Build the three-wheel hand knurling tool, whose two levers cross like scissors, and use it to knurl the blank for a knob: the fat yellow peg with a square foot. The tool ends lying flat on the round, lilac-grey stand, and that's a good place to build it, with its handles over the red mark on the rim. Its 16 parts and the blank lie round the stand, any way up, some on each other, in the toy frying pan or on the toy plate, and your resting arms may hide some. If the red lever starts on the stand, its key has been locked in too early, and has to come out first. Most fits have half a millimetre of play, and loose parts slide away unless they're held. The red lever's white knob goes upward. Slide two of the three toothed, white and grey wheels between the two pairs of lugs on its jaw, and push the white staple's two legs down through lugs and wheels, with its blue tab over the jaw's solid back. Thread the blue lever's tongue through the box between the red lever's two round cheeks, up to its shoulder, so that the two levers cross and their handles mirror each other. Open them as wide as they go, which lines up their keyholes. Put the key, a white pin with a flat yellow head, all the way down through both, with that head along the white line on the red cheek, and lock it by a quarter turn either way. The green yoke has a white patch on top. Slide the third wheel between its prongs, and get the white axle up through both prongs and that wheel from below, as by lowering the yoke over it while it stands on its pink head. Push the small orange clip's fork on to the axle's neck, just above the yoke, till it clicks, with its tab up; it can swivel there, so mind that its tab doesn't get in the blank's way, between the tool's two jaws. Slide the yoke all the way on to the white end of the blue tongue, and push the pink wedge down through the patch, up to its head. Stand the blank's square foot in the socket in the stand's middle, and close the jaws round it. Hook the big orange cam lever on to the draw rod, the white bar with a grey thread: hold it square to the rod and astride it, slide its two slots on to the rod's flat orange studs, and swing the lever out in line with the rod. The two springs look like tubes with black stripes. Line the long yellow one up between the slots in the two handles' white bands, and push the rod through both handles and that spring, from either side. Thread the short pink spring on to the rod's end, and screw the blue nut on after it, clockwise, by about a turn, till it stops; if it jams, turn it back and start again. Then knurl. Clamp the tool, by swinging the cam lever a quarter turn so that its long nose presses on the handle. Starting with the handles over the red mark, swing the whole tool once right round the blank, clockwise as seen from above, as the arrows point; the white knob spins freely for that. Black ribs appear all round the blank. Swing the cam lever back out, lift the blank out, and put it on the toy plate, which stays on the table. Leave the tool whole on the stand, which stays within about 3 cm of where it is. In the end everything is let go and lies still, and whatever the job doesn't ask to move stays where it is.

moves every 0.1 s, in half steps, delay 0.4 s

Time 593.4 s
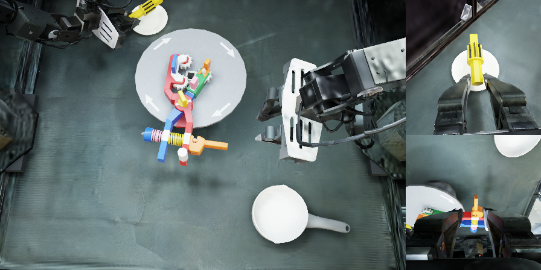C571 R521638303465594505512499599029 L456681391564553556565501424018

L497520500498508501490
L496518501498508501490
L492514506
L492514506500504500490
L492516506
L492512506
L491512504
